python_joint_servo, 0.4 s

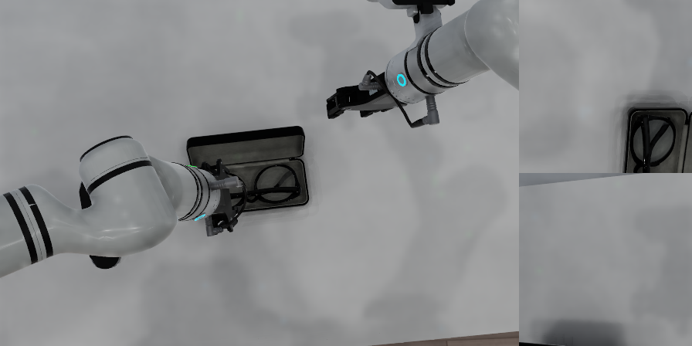R joints 47 100 -89 -68 -130 -90 203, 426 -155 148, 17 29 -94, -1 -96 -30, 40. L joints -67 -95 150 78 112 53 17, 351 16 94, 17 -24 -96, 98 0 18, 29. Camera 150 12 924, 26 -5 -96, -17 -98 0
right.servo_j([0.821, 1.750, -1.546, -1.195, -2.277, -1.576, 3.539])
right.gripper.move(0.040)
left.servo_j([-1.178, -1.658, 2.619, 1.358, 1.957, 0.924, 0.296])
left.gripper.move(0.029)

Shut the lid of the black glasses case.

right.servo_j([0.993, 1.913, -1.694, -1.107, -2.531, -1.462, 3.763])
left.servo_j([-0.904, -1.368, 2.567, 1.603, 1.871, 0.743, 0.473])
left.gripper.move(0.030)
